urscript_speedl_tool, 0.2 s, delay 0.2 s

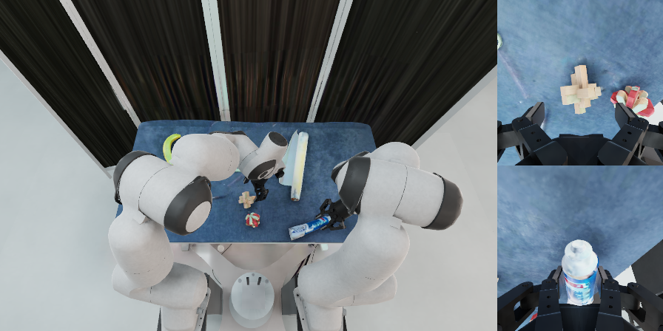R 302 1107 347, -54 82 -20, 34 0 -94, 37. L 6 1038 461, -27 95 -14, 47 0 -88, 85. Camera 1139, 0 87 49, 100 0 0

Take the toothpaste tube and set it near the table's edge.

speedl(in_tool([0.001, 0.003, 0.002, -0.01, 0.00, -0.01]), a=5) # right
rq_move(77) # right
speedl(in_tool([0.000, 0.000, 0.000, 0.00, 0.00, 0.00]), a=5) # left
rq_move(0) # left
